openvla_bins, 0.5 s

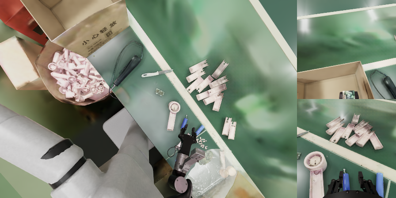R 214 156 690, 35 -82 45, 91 42 4, 34. L -232 -386 418, 54 -32 78, 46 89 6, 27. Camera 762, 1 7 -100

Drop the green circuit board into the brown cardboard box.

128 128 128 128 128 128 127 116 122 127 128 126 121 0
